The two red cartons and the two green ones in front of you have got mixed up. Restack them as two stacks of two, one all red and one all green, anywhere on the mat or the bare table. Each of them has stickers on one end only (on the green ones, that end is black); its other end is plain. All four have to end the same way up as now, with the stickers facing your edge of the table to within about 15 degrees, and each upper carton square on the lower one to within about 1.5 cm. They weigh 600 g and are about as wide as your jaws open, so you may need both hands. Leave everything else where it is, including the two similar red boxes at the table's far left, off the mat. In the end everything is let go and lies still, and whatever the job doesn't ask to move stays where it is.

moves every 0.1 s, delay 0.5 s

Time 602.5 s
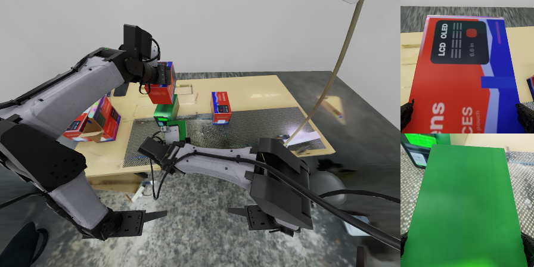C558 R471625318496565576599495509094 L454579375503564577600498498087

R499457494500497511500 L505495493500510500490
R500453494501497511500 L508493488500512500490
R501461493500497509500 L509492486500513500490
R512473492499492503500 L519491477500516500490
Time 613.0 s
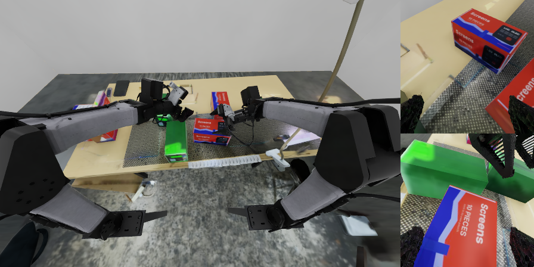C558 R511611334411545506493474596094 L481604355560554559570501428094

R494501486493496504500 L454540519488470497500
R494501486493496504500 L466542512487477498500
R494501486492496504500 L469544512488478498500
R495502487493497504500 L471547510487478498500
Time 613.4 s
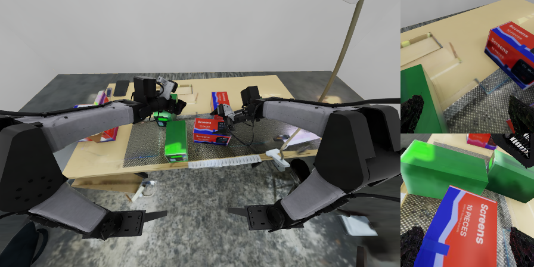C558 R511611334411545506493474596094 L470601364545550573586497449094

R496503490494498502500 L473546510488479498500
R498503493495498502500 L473547508488479498500
R498504493496499501500 L474548505488480498500
R498504494496499501500 L476548503488482499500
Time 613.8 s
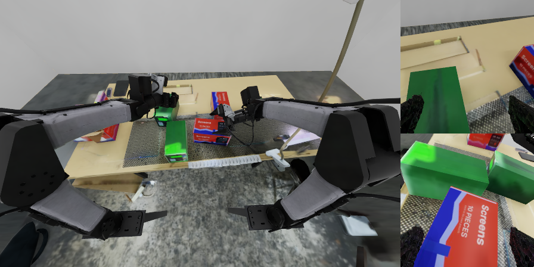C558 R511611333410544504492474596094 L460600371530548583595492470094

R498504495496499501500 L478548502488484499500
R498504495496499501500 L481547499488486500500
R498504494496499501500 L482547498488485500500
R498504494496499501500 L482548498487484499500
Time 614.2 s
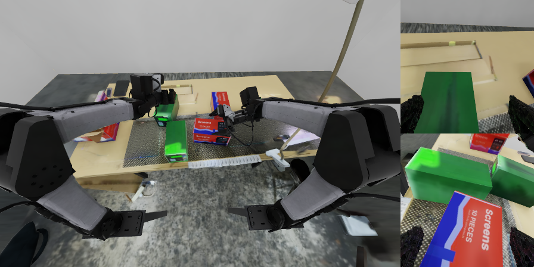C558 R510610332409542502491476597094 L455601376519547586598487486094

R498504495496499501500 L483549499487482498500
R498504495496499501500 L485550497487484499500
R498504495496499501500 L487551493486487500500
R498504495496499501500 L489551490486491502500
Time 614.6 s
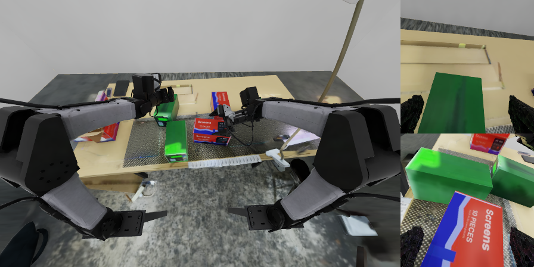C558 R510610332409542502491476597094 L452602378511546588599483497094

R498504495496499501500 L492550489486494503500
R499503495497499501500 L494550488486495504500
R500502496 L494550488486496504500
R500501497 L495550488486496504500
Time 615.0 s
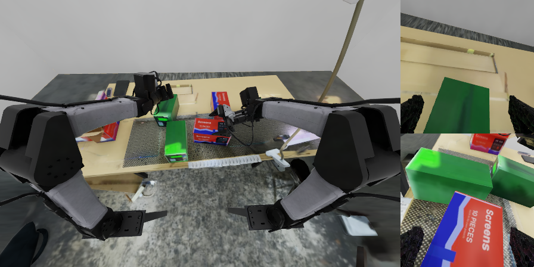C558 R510610332409542502491476597094 L449601381503545589597478508094

R500502497 L496550488486497504500
R500502498 L495550488486497504500
R500502498 L496550488486497504500
R501502498 L496550488486497504500
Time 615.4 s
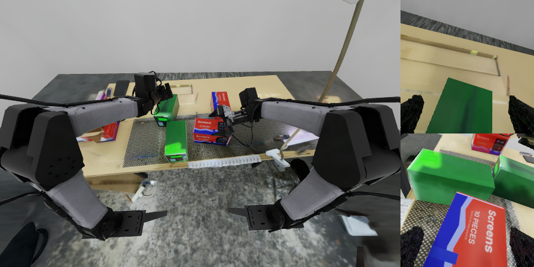C558 R510611331409542500490478597094 L447601382499545590596476512094

R501502498 L496550488486497504500
R500502498 L496551488486497504500
R501502498 L496550488486497504500
R501502498 L496547488486498504500
R501502498 L496542488487498503500
R501502498 L497540488488498503500
R501502498 L497540488488498503500
R501502498 L496540488487498504500
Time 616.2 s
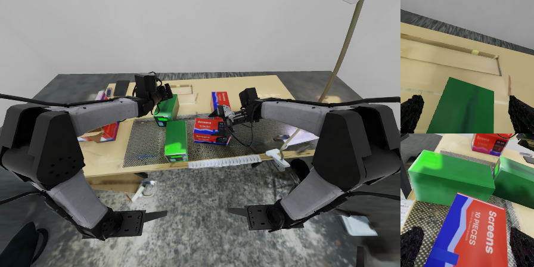C558 R510611331409541500490478597094 L447603382499545589596477513094

R501502498 L496540488488498504500
R500502498 L496540488488498504500
R500502499 L497540488487498504500
R500502499 L497540488487498504500
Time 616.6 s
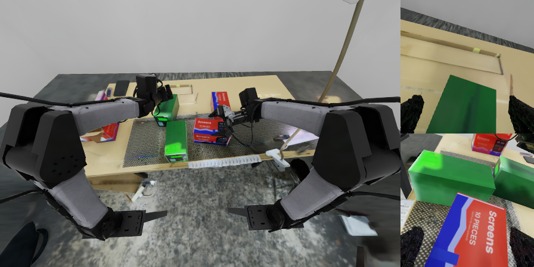C558 R510611331409541500490478597094 L447604382498546589596477514094

R500502499 L497540488487499504500
R500502498 L497540488488499504500
R500502499 L497540488488499504500
R503507499500501496500 L497543483484498503500
R506513500500502492500 L497546478481497503500
R510519500500503488500 L498553470477497503500
R514525501501504484500 L498556464473497503500
R516526504501505482500 L498557460471497503500
R517526506502506481500 L497556457470497502500
R514520516502509485500 L503546464475502503500
R510513525503512488500 L509537471480508503500
R508509525500515491500 L514531476484514504500
